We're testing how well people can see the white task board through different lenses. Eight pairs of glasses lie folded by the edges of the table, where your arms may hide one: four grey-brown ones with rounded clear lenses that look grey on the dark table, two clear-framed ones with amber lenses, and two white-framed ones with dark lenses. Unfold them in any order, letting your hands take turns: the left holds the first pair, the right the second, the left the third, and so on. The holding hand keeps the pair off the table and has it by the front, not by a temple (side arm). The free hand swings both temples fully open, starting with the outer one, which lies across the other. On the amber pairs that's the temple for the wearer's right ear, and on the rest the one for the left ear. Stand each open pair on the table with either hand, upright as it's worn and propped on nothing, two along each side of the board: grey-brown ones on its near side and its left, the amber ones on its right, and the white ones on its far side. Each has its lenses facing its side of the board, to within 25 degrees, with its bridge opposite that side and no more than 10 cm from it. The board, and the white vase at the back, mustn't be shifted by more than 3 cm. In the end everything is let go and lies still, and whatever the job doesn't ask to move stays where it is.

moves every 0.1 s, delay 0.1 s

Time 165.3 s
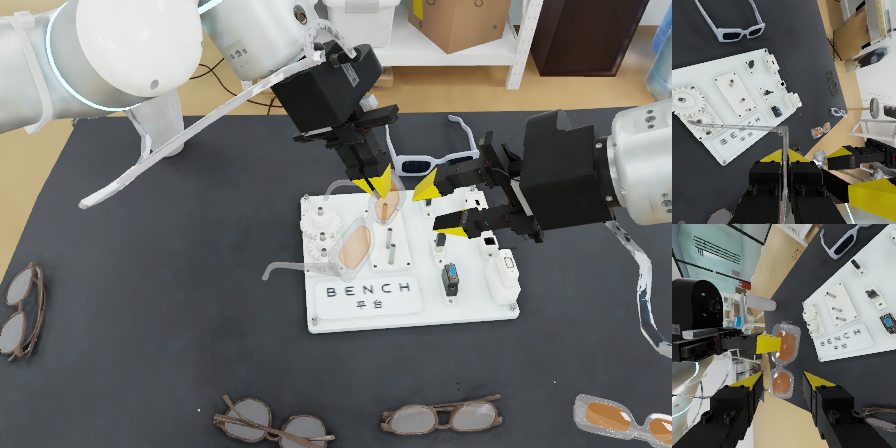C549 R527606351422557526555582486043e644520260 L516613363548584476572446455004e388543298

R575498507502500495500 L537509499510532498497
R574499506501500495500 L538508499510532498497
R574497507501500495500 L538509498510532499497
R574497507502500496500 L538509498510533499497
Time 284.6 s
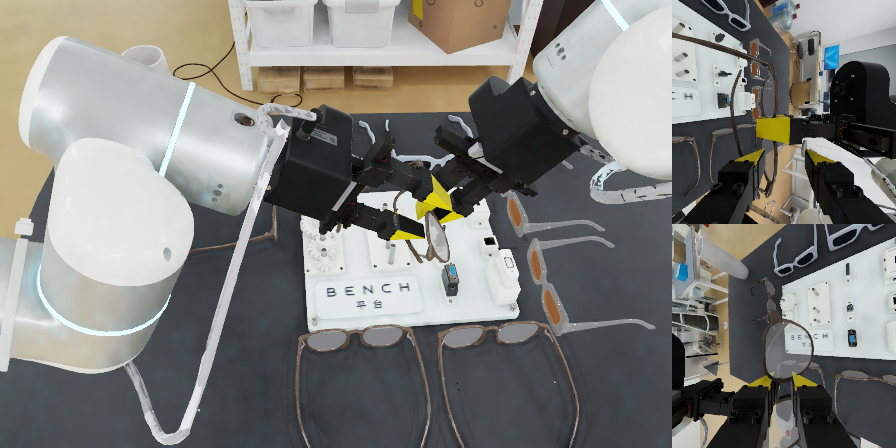C549 R525614355443582500582557501016e620510262 L525606347589545498545411501044e369550293

L487512474
L488511470
L487496482
L486481495
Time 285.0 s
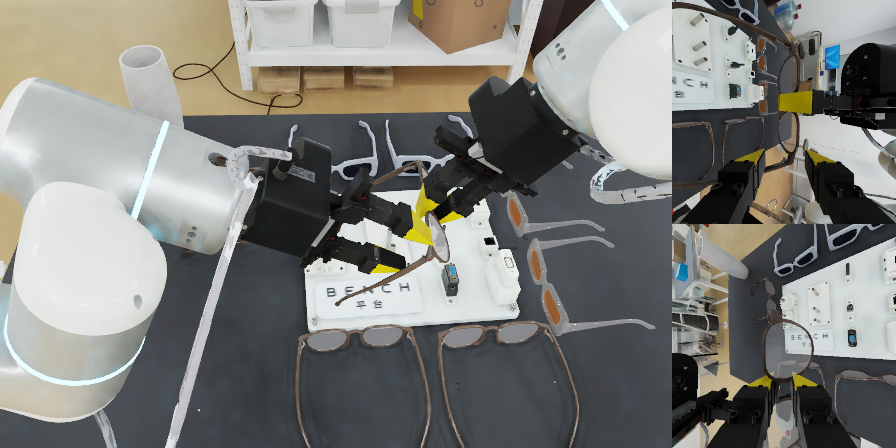C549 R525614355443582500582557501016e620510262 L521609339589545498545411502044e365551290

R500498502 L483479508
R500498502 L479485517
L485490522
L492490523
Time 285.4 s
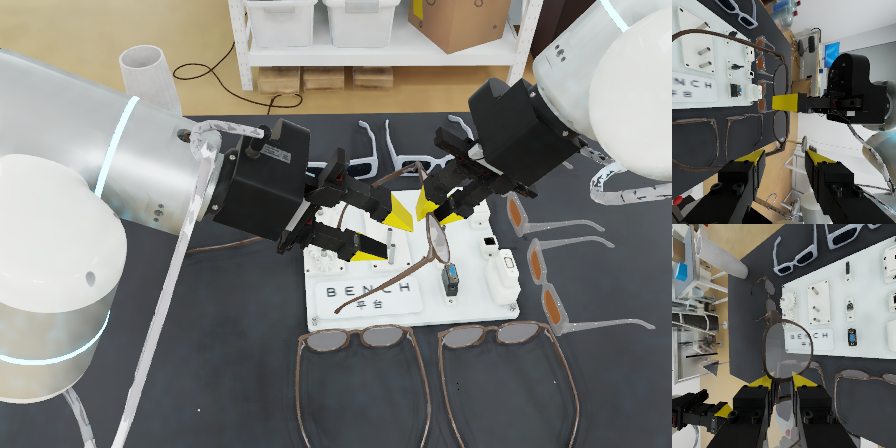C549 R525614355443582500582557501016e620510262 L515603341589545497545411502044e361547283

L498493514
L499496507
hold
hold
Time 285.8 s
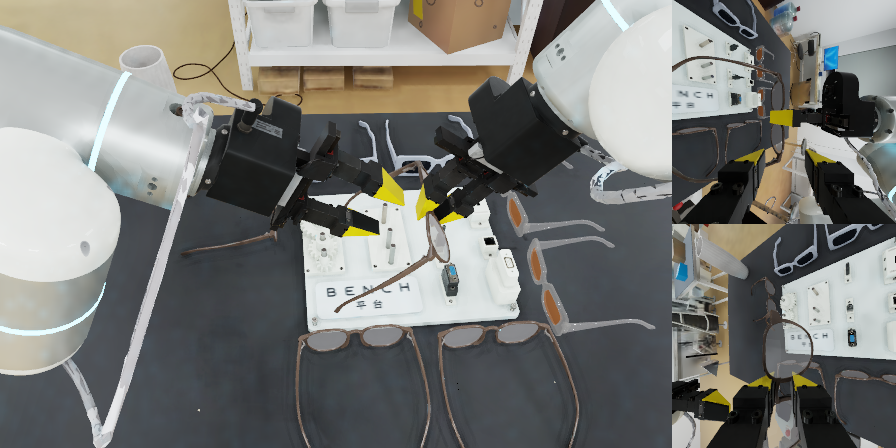C549 R525614355443582500582557501016e620510262 L514601345589545498545411502044e362546282

hold
L504502501501501507482
L508504501501501514482
L514504505503502524489
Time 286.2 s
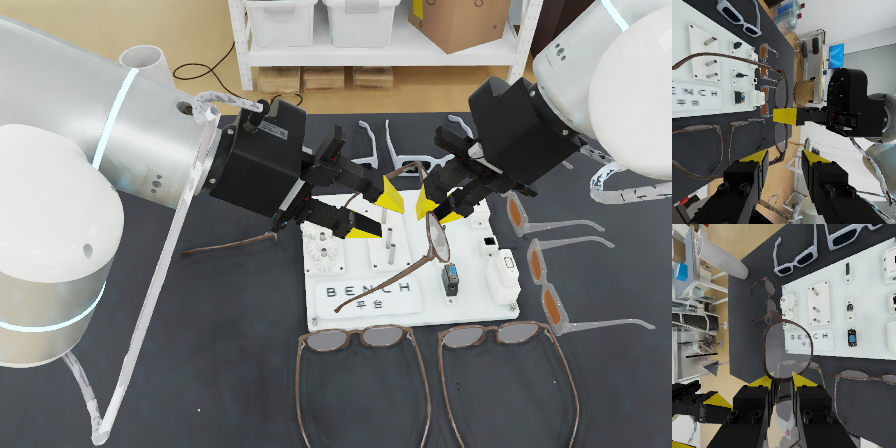C549 R525614355443582500582557501016e620510262 L515602345586550496550414502032e365542281

L517506508503502531500
L518503513505502531500
L518500514506502526500
L515504511504501516494
